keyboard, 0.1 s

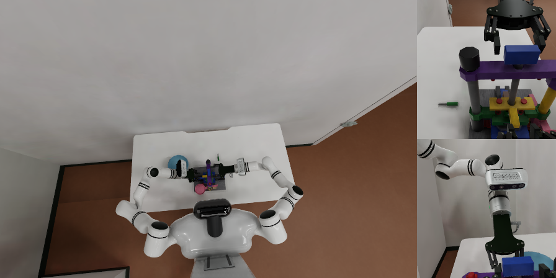R 17 1144 222, -96 28 -9, -9 1 100, 54. L -82 1222 212, 72 69 6, 8 -1 -100, 25. Camera 1396, -1 93 36, 100 1 0

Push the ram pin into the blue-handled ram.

R> d9 r2 w2
